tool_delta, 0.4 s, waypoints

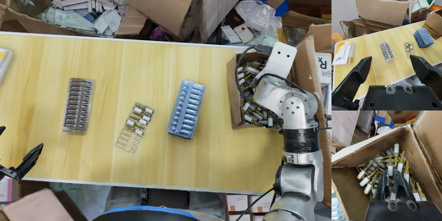R 243 665 234, 23 83 50, 92 -2 -39, 9. L -281 545 65, 35 58 73, 91 -4 -41, 81. Camera 753, 0 98 22, 100 0 0

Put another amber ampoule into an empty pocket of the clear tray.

R502448436525513465494 L500500500500500500501
